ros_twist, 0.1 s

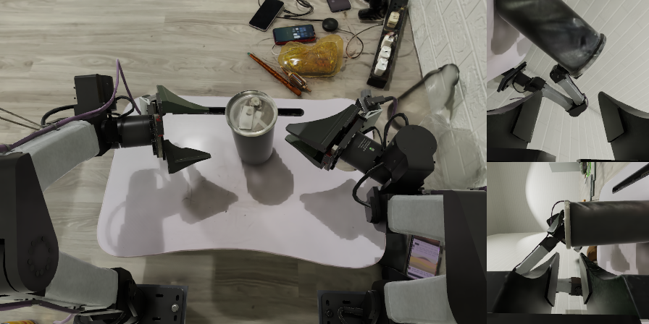R 297 -73 418, 59 80 -3, -4 -1 -100, 30. L 295 96 416, 25 -94 -23, 60 -3 80, 87. Camera 9 -9 956, 39 5 -92, 3 -100 -4

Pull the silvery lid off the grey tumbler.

right_twist: {linear: {x: -0.003, y: 0.003, z: -0.004}, angular: {x: 0.00, y: 0.00, z: 0.00}}
right_gripper: {position: 0.029}
left_twist: {linear: {x: 0.009, y: 0.002, z: 0.011}, angular: {x: -0.10, y: 0.21, z: 0.01}}
left_gripper: {position: 0.087}
